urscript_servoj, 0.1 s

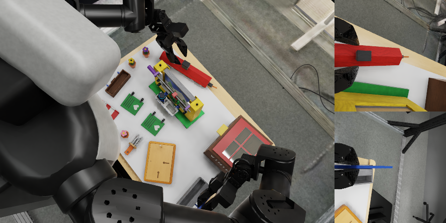R joints -63 -46 107 -55 29 -89 56, 148 -393 165, -70 -11 -70, -16 99 0, 6. L joints -31 30 -46 -68 1 22 -48, 487 124 93, 17 -55 -82, -95 -30 0, 41. Camera 117 -236 1142, 15 19 -97, 78 -62 0
servoj([-1.0966, -0.8066, 1.8728, -0.9589, 0.5023, -1.5571, 0.9859]) # right
rq_move(238) # right
servoj([-0.5386, 0.5210, -0.8046, -1.1936, 0.0252, 0.3909, -0.8431]) # left
rq_move(141) # left

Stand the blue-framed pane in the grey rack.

servoj([-1.0993, -0.7822, 1.8776, -0.9346, 0.5631, -1.5596, 0.9194]) # right
rq_move(255) # right
rq_move(140) # left
